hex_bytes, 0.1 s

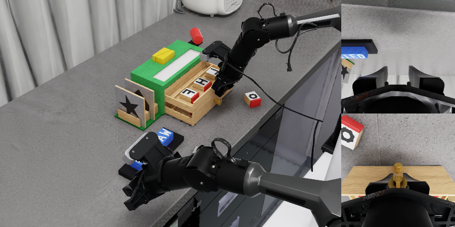R 148 731 1007, -27 94 20, -59 0 -81, 17. L -75 689 611, -61 67 43, -57 0 -82, 40. Camera 806, 0 63 78, 100 0 0

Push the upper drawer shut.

78780281C7FC7FE7F9FFF8008008008008008008AD
